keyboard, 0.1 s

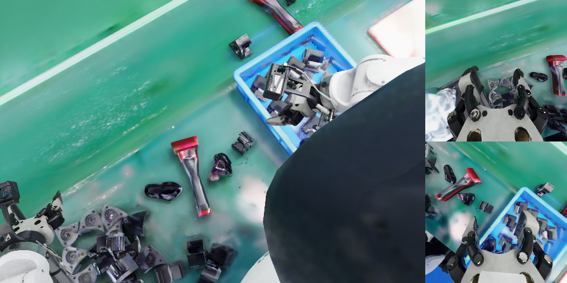R 140 801 339, -65 74 17, 26 0 97, 86. L -354 764 104, -25 67 70, 94 0 34, 70. Camera 992, 0 95 30, 100 0 0

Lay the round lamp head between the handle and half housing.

esc
